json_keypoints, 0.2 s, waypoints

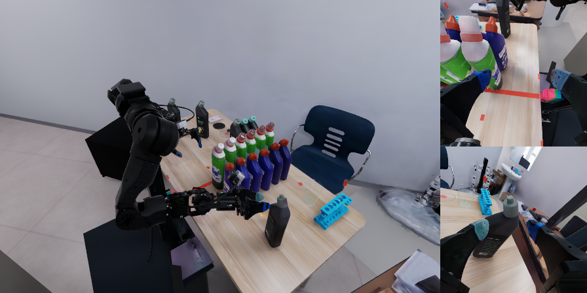R 244 -350 229, 86 -51 -7, -42 -77 49, 59. L 175 29 214, 11 -92 -39, -99 -11 -2, 92. Camera -120 -639 784, 44 66 -60, 83 -55 0
{"right": {"points": [141.3, -288.5, 237.1, 260.5, -319.8, 209.3, 227.5, -380.2, 248.0]}, "left": {"points": [162.0, 138.7, 260.5, 119.1, 22.7, 213.0, 230.7, 34.9, 215.0]}}

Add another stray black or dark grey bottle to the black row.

{"right": {"points": [141.3, -288.5, 237.1, 260.3, -320.2, 209.6, 227.7, -379.9, 247.8]}, "left": {"points": [154.4, 132.5, 256.1, 109.3, 15.7, 211.8, 222.6, 27.1, 212.8]}}
